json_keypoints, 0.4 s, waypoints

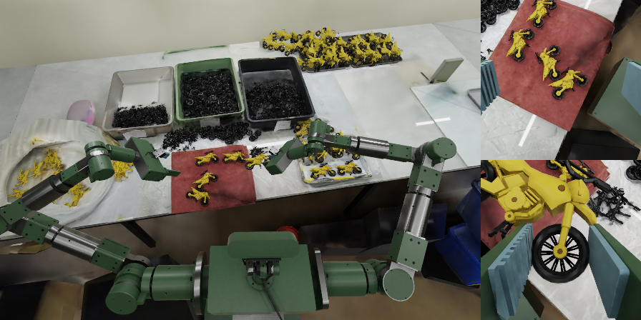R 470 -72 205, 35 44 -82, 78 -63 -1, 37. L 389 299 324, 32 -49 -81, -84 -54 -1, 86. Camera -110 46 1136, 53 0 -85, -2 -100 -1
{"right": {"points": [427.8, -125.6, 303.5, 448.0, -54.6, 204.8, 492.0, -90.2, 204.4]}, "left": {"points": [351.5, 357.5, 421.4, 344.8, 270.6, 323.5, 434.0, 327.2, 324.1]}}

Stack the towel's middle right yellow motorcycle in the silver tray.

{"right": {"points": [467.3, -239.5, 271.1, 503.9, -179.8, 173.1, 519.0, -193.0, 172.8]}, "left": {"points": [351.5, 357.3, 419.1, 344.1, 270.7, 320.9, 433.8, 327.2, 321.5]}}
